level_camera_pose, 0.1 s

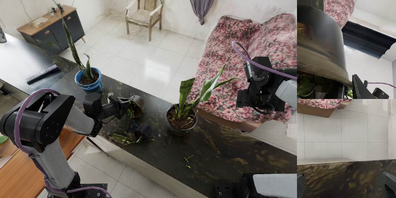R 437 492 333, 53 82 23, 81 -41 -41, 89. L -86 580 415, 78 21 59, -4 -92 38, 9. Camera 692, 0 80 59, 100 0 0
R609623333553582523581459459089 L479645354578521559496408538009

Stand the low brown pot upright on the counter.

R609623333553582523581459459090 L479641356575536555499417555000
